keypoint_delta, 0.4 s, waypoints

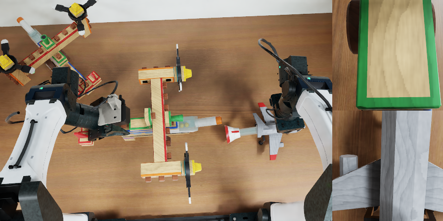R 335 764 267, 23 97 7, 9 5 -99, 57. L -120 710 231, 71 70 4, 6 -1 -100, 32. Camera 893, -1 93 36, 100 1 0

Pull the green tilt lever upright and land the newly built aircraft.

R492460504448505487484504527 L501499500497501532501500469
